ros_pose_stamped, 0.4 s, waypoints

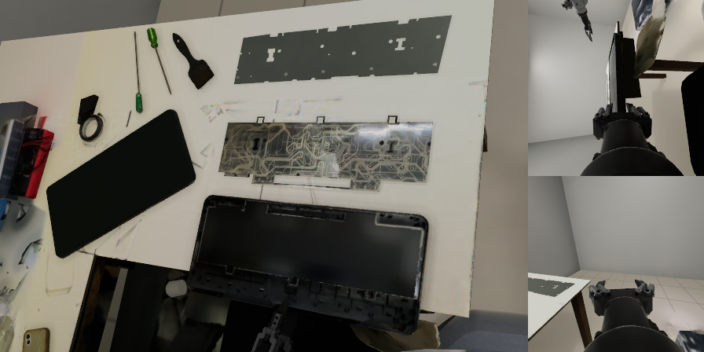R 542 -201 133, 96 16 -23, 16 -99 0, 90. L 143 366 10, 95 -23 -21, -21 2 -98, 43. Camera 129 -18 884, 25 45 -85, 10 -89 -45
right_pose: {position: {x: 0.5421, y: -0.2009, z: 0.1334}, orientation: {x: -0.781, y: -0.063, z: -0.620, w: 0.051}}
right_gripper: {position: 0.0898}
left_pose: {position: {x: 0.1428, y: 0.3664, z: 0.0099}, orientation: {x: -0.489, y: 0.604, z: -0.498, w: 0.384}}
left_gripper: {position: 0.0428}

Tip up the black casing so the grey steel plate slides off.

left_pose: {position: {x: 0.1016, y: 0.3680, z: 0.0277}, orientation: {x: -0.492, y: 0.601, z: -0.501, w: 0.381}}
left_gripper: {position: 0.0437}
